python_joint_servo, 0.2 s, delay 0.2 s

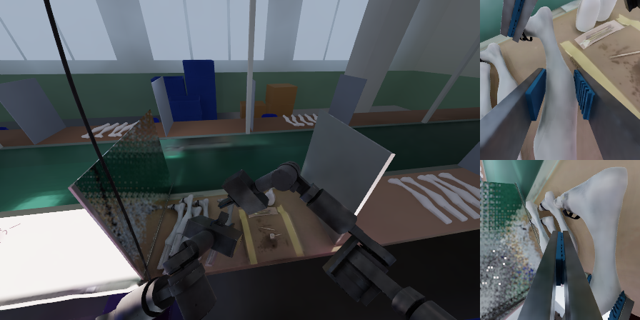R joints 160 -106 44 53 60 -70 -109, 469 66 95, 18 69 -70, -25 -65 -71, 0. L joints -102 -109 166 -110 33 104 -39, 399 45 71, 69 -20 -69, -35 -93 -8, 30. Torso joints 139. Base. Camera 54 -1 585, 82 1 -57, 1 -100 1
right.servo_j([2.801, -1.859, 0.764, 0.920, 1.046, -1.226, -1.903])
right.gripper.move(0.000)
left.servo_j([-1.789, -1.905, 2.889, -1.923, 0.577, 1.815, -0.677])
left.gripper.move(0.030)
torso.move(0.139)
base.move(0.000, 0.000, 0.000)

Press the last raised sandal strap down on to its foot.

right.servo_j([2.801, -1.871, 0.758, 0.894, 1.046, -1.208, -1.915])
left.servo_j([-1.783, -1.912, 2.888, -1.923, 0.587, 1.811, -0.661])
left.gripper.move(0.000)
